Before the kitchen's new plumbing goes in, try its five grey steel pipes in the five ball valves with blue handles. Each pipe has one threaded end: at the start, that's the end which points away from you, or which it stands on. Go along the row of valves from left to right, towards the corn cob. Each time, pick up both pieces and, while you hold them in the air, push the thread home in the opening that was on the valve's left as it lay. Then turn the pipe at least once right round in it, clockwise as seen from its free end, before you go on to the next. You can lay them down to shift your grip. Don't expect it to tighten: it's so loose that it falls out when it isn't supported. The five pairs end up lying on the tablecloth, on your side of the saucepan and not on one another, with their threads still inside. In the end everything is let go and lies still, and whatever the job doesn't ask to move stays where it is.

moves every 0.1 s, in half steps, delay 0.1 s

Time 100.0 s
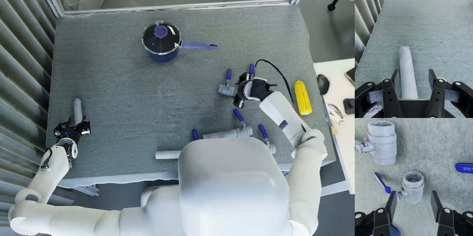C571 R555804387482590539476535409052e594738309 L392804358494560580400499493054e395731261

R502514506 L484512499502482500500
R500512506 L484512497502482500500
R502512506500504500500 L484510499502484500500
R502506506 L486508497500492502500
R504502502 L490502497
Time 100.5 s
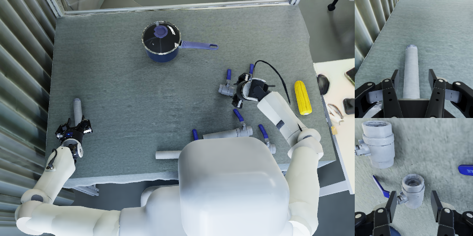C571 R554807388482590539474534410052e592738310 L391807358485557581402500481054e397734261

R504500502 L488500495
R506500502 L488500495
R506500502 L488500497
R506500500 L490500497
R504500500 L492500497
L494500500
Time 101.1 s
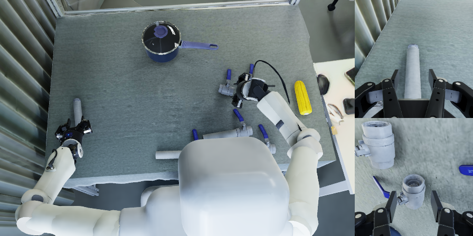C571 R555807388482590540474534410052e592738310 L390807358484558580402500481054e397734262

hold
hold
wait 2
R497516508 L500516506
R495528514 L499530512
R491530511 L501532514
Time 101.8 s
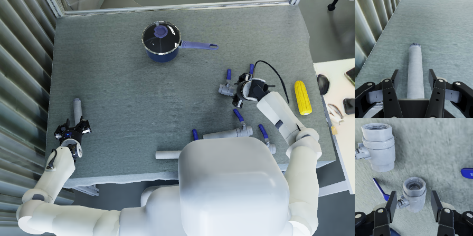C571 R555810389482590540474534410052e590739311 L389810359483558580402499480054e398736263

R494516508 L501518508
R494512508 L502514506
R495514510 L499516508
R494514508 L501516508
R496512506 L502512506502498498500
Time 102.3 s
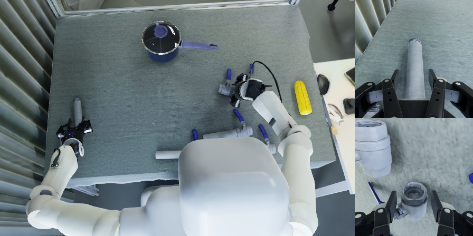C571 R554814391482590540474534410052e585739313 L388814360483558580402499480054e402739266

R496510506 L502510504
R496510506 L502512506
R496510506 L499512508
R496508504 L502510506
R498504502502500500460 L502504502500500500460
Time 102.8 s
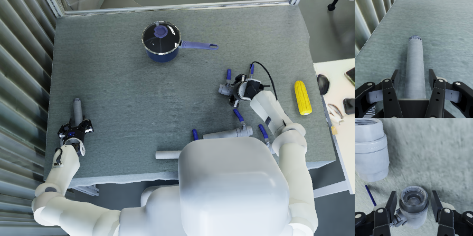C571 R553817392482590540473534410052e581738314 L388817362483557580402500479054e404741268

R500500502502500500460 L502500500500502500460
R500500500500498500460 L502500500500502500460
R500500500500498500460 L500500500500500502468
R500500500500500500460 L500500500500500502468
L502500500500500500468
